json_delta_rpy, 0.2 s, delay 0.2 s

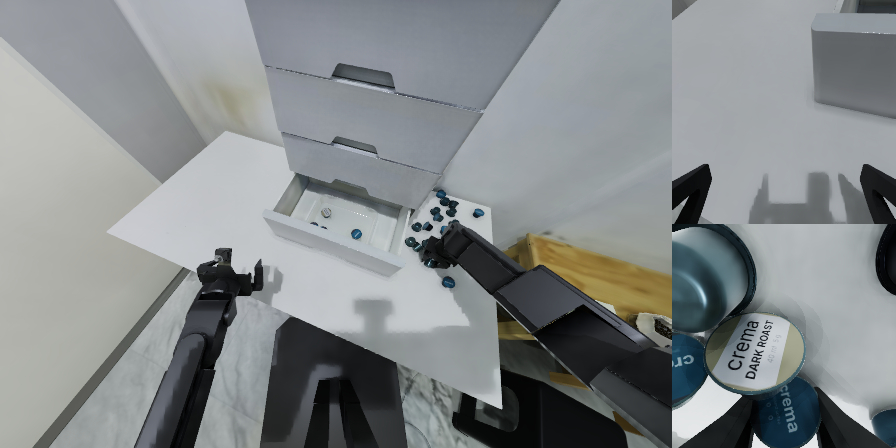R 441 -328 15, -13 12 -98, -59 -81 -2, 36. L 393 275 141, 84 9 -54, 1 -99 -15, 99. Base. Camera 214 24 655, 51 -3 -86, 0 -100 3

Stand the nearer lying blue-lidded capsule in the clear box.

{"right": {"position": {"x": -0.2, "y": -3.0, "z": 0.4}, "rotation": {"roll": -0.3, "pitch": 0.0, "yaw": 0.0}, "grip": 0.30}}
